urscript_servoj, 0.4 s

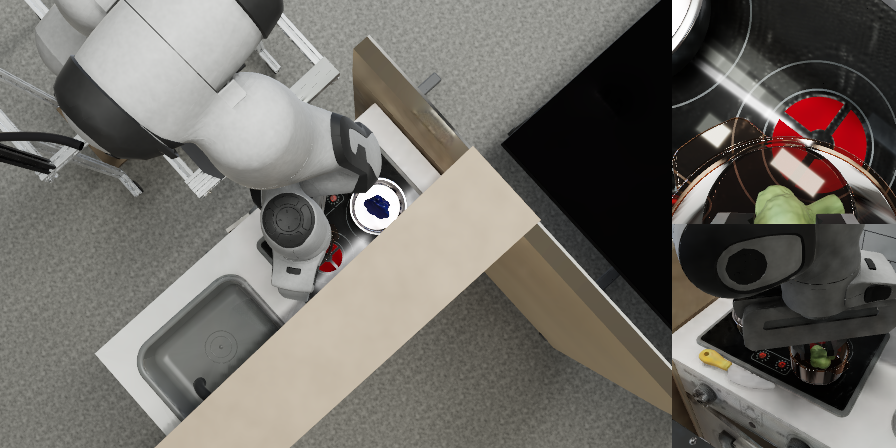R joints -3 19 6 -159 39 185 -29, 363 -39 35, 10 -2 -100, 61 -79 7, 25. Camera 418 -10 1217, -4 2 -100, 67 74 -1
servoj([-0.0547, 0.3354, 0.1106, -2.7827, 0.6804, 3.2360, -0.5107])
rq_move(173)

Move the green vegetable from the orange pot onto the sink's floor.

servoj([0.0112, 0.2753, 0.0576, -2.8180, 0.6869, 3.2046, -0.4989])
rq_move(190)
